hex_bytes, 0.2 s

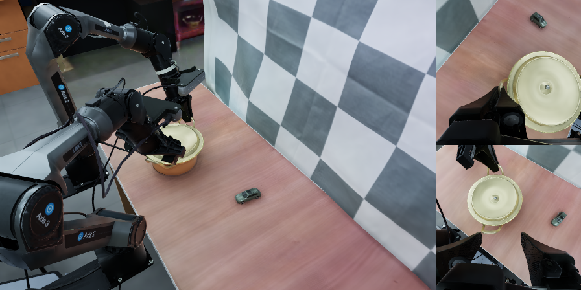R -137 509 530, 15 91 40, 93 2 -38, 75. L -88 556 735, 35 91 -22, -41 -6 -91, 6. Camera 645, 0 67 74, 100 0 0

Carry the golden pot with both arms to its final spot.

7B17328157D685D7ED280800800800800800800FFF
